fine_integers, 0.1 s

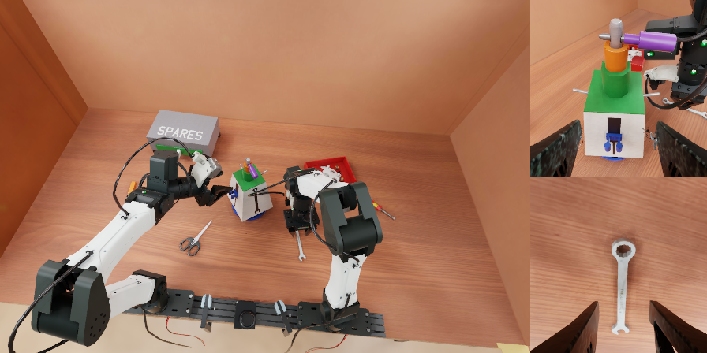R 248 -149 31, -22 -6 -97, 22 -98 1, 41. L 303 92 221, 52 -74 -43, -82 -58 1, 60. Camera -132 -47 920, 55 3 -83, 9 -100 2
24847,-14921,3074,30686,3334,-3547,4130,30334,9156,22099,20494,-10565,12879,5977

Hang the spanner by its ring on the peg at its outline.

24571,-14851,1372,30626,3286,-3676,4206,30323,9157,22074,20492,-10538,12870,5966
